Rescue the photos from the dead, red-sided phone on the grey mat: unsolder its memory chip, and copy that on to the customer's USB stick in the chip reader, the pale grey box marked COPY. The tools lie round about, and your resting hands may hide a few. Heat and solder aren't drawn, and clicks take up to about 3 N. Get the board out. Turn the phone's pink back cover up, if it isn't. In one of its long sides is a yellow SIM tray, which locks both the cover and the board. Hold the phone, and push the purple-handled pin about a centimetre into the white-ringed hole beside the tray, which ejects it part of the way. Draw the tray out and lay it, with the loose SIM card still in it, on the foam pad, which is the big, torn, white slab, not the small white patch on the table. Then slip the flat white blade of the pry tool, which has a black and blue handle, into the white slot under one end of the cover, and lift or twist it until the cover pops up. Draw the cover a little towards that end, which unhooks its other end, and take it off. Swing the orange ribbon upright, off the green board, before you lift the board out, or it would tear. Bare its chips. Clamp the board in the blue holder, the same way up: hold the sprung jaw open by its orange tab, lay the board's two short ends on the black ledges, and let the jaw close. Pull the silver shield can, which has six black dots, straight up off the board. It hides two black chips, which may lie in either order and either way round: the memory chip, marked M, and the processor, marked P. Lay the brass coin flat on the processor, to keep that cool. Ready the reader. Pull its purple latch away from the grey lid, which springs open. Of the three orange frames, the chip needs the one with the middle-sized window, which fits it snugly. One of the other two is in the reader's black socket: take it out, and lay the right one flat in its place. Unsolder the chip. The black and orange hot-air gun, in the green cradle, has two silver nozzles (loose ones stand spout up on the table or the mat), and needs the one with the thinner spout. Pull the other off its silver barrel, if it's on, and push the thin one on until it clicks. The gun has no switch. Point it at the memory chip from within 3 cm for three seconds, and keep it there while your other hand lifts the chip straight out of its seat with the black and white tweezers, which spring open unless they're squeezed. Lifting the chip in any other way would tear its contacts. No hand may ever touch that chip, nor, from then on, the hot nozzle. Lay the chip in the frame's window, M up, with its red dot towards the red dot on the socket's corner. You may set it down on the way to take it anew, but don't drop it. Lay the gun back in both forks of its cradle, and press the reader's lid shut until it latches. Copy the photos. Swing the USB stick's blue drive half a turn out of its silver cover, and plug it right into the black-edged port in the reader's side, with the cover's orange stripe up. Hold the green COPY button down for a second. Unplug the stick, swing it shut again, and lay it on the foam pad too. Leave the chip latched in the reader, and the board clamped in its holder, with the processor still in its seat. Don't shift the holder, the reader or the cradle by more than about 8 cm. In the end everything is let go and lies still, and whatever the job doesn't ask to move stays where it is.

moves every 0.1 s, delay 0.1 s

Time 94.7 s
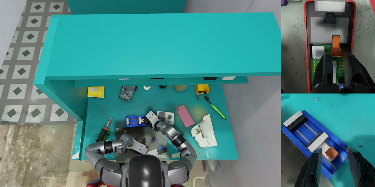C567 R510784327446569549567500574032e563746270 L495792280525596485452499412015e444741272

R497499499
R497499499
R496499499
R496499499
R497498500 L497501503497500492500
R496498499 L494502504492500485500
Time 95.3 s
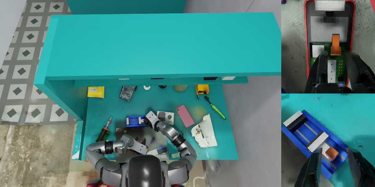C567 R510784326446569549567500574032e563746269 L495792280524596486452499412023e444741272

R497499499 L493503505488500478495
R497498500 L498501507487501475495
R496498500 L500501505489500478487
R497498500 L502501504492499482489e500507492
R497499500 L506498499496499490495
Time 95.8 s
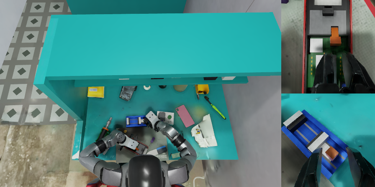C567 R510784326446569549567500574032e563746269 L492794281549583472451499413009e438740266

R497498500 L510495497498499495500
R497498500 L510491496
R497498500 L510490495
R497499499 L511490494
R497498500 L513491493
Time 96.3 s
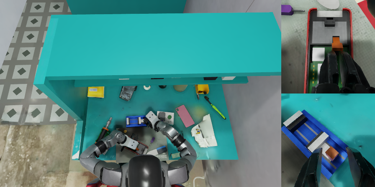C567 R510784327446569549567500574032e563746269 L495793280554579471451501413005e439741265

R497498500 L514492492
R497499499 L514494492
R497499499 L503495499
R497498500 L492496505
R497498499 L487495509500500501506
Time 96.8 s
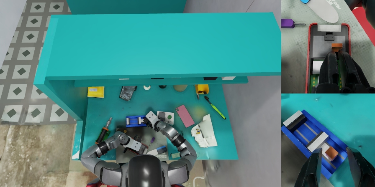C567 R510784327447569549567500574032e563746269 L499790278554579470451501413005e439742265

R497499499 L488494510501499501506
R497499500 L488492512502499503520
R497499500 L487491513502499504517
R497499500 L488489514503499505518
R497499500 L488489514503499505511
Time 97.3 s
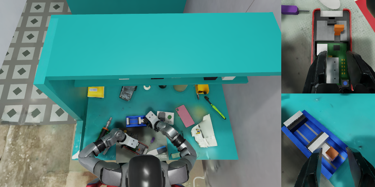C567 R510784326446569549567500574032e563746269 L493788283550582473451501413028e437738266

R498499500 L488493513503499505510
R498499500 L489496512502499504505
R498499500 L493505509501499503500
R498499500 L495511507
R498499500 L498509503
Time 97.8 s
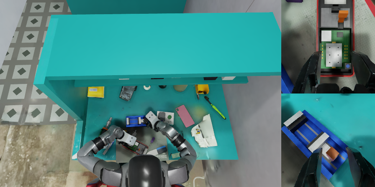C567 R510784326446569549567500574032e563746269 L489787287544586475451500413039e437736268

R498499500 L499505501
R498499500
R499499500
hold
hold
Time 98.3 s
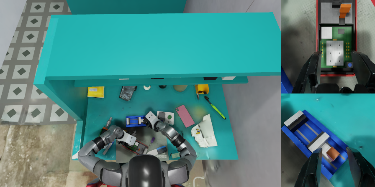C567 R509784326446569549567499574032e563746269 L488789287544586475451499413039e437737268

hold
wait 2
R499507500 L501504500
R499514500 L503508499501499500500
R500520500 L502513499
R501522499 L500516498
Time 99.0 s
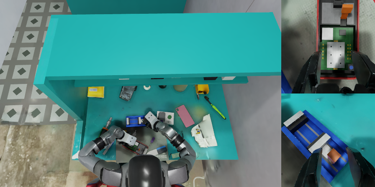C567 R508786327446568549566499575032e562746269 L489791287545586476452500412039e438738268

R501515499 L499517499
R502508499 L499516499
R502503499 L499510500
R501503499 L499505499
R501503499499500500477
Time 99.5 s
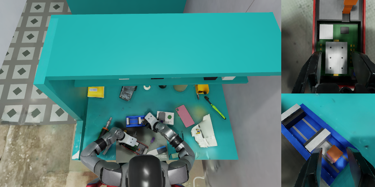C567 R508789327446568549566499575032e561747269 L489796287544586475452500412039e439740267

R502503499499500500477
R501502499500500500488
R501502499500500500490
R501502499499500500490
R501502499499500500490
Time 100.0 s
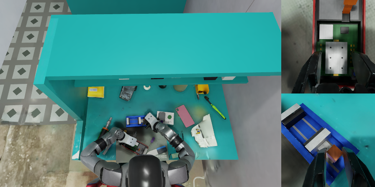C567 R508790327445568549566499575021e561747269 L489796287544586475452500412039e439740267

R501502499 L499501500500500500475
R501502499 L499501500500500500475
R501502499 L499502501500499500486
R501502499 L499502501500499501487
R501502499 L499502500500499501487
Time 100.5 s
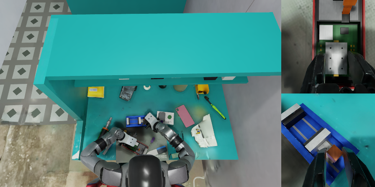C567 R508790327445568549566499575021e561747269 L489796287545586475451501413029e439740267

R501502499 L499502500500499501487
R501502499 L499501500
R501502499
R505503499 L499502500
R509503499 L499502501
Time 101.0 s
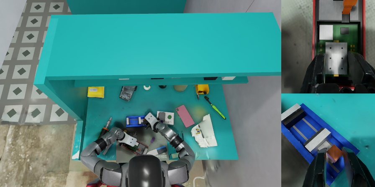C567 R509790327445568549566499575021e562747268 L489796287545586475451500413029e439740267

R512503499 L498490500
R513504499 L498479500
R514504499 L502467513500494499490
R515505499 L507460526499489497490
R512505499 L508466537499484496490
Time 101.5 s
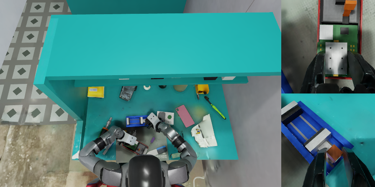C567 R512790327444567549565499576021e564746268 L489789289545587478455501411029e438738268

R509505499 L507474540498482497490
R508505499499502498490 L506484535498484497490
R508505500499502497490 L504489529499487497490
R508505500499502497490 L504492534499485497490
R507505499499502498490 L507492543499482496490
